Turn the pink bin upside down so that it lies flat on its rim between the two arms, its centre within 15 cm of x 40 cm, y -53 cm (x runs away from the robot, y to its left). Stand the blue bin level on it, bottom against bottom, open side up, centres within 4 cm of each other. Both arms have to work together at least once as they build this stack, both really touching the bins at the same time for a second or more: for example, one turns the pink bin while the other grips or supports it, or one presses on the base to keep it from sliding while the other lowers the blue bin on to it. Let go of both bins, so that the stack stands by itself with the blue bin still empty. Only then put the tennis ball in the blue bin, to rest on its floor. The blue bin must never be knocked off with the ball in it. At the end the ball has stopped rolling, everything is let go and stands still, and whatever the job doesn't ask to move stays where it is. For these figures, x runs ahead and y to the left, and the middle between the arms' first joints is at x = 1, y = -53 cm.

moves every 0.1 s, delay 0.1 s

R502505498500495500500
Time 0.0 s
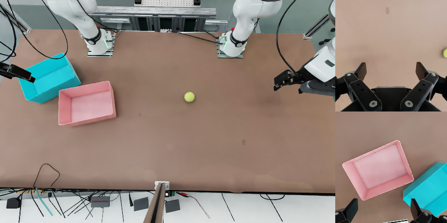C571 R362628323499599510401497516088e364569433 L620632320506600498401506514088e624568441

R503510496500490499500
R506518493500483498500
R509524490500478498500
R511528489500475497494
R511529489500474497494
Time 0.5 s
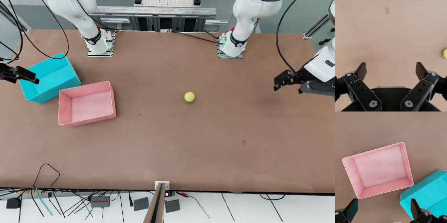C571 R363633322499599511400499499088e364569432 L620632320506600498401506514088e624568441

R511528489500473497492
R511527489500473497500
R511526489500473497495
R511526489500473497500
R511526489500473497495
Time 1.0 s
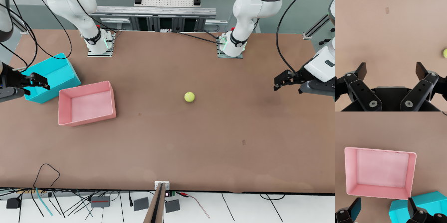C571 R367644318499599511406503465079e365570428 L620632320506600498401506514088e624568441

R511527489500473497500
R511527489500473497500
R511527489500473497500
R511527489499473497495
R510526488499472497495
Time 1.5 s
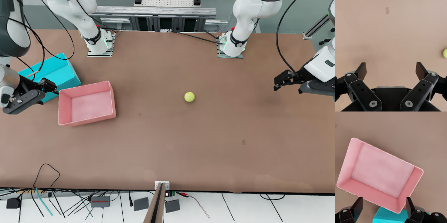C571 R371654314499599512424507435075e366572424 L620632320506600498401506514088e624568441

R510526489500472498493
R509526489500473498500
R509526489500473498500
R508527488499473498500
R507527488499472498500
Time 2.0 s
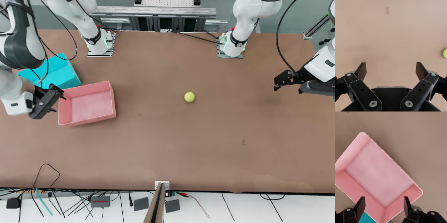C571 R375665311499599512451510413068e367574420 L620632320506600498401506514088e624568441

R506527488500472498500
R506526489500472499494
R506526488500473499493
R506527487499473499492
R506527487499473498500
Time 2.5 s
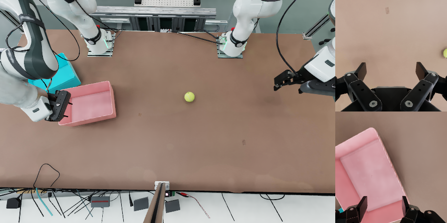C571 R379676308499599512484512402062e368577415 L620632320506600498401506514088e624568441

R505531488500472498495
R504534489500473498500
R502526492500480499500
R500525494499487500500
R499522497499492500500
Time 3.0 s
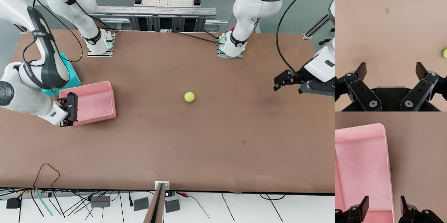C571 R382687304499599512515512402057e369581410 L620632320506600498401506514088e624568441

R498520499499494500500
R498518500499495501500
R497516500499496501500
R498513499499496501500
R498511499499496500500
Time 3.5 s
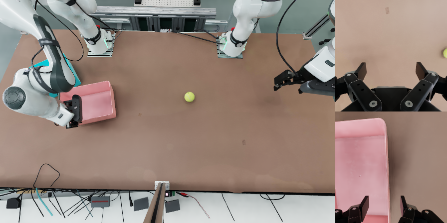C571 R383695304498599512521512403057e369582408 L620632320506600498401506514088e624568441

R498510499499496500500
R498509499499497500500
R498509499499497501500
R498507499
R498504498
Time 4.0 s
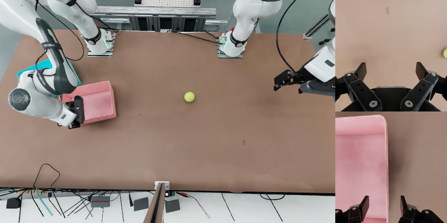C571 R383699305498599512523512403057e369583407 L620632320506600498401506514088e624568441

R498502498
R498500498
R498500498
R498500498
R498500499
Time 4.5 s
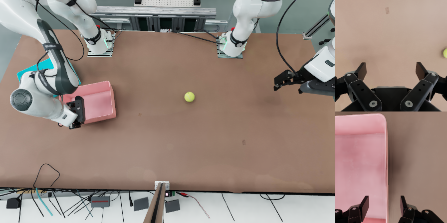C571 R383699304498599511523512403057e369583407 L620632320506600498401506514088e624568441

hold
hold
hold
hold
hold
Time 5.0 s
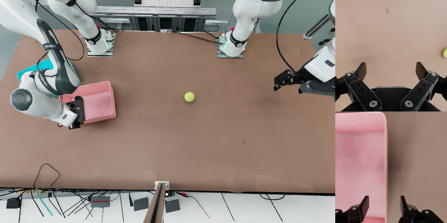C571 R382700304497599511525511404057e369584406 L620632320506600498401506514088e624568441

hold
R500514502
R500529503
R499539504
R499544504
R499538503
R499530501
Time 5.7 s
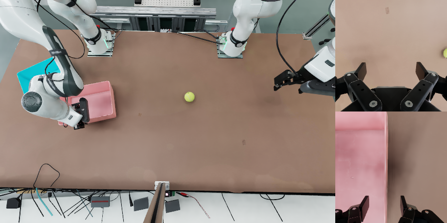C571 R382710306497599511525511404057e369585404 L620632320506600498401506514088e624568441

R499519500
R499511499
R499504499500501500460
R499501499500501500460
R499500499500501500460
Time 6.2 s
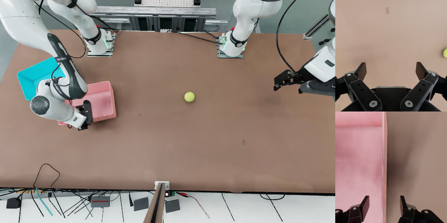C571 R382717306498599511526511404047e369588402 L620632320506600498401506514088e624568441

R499500499500501500462
R499500499500501500479
R499500499500501500485
R499500499500501500495
R499500500500501500495
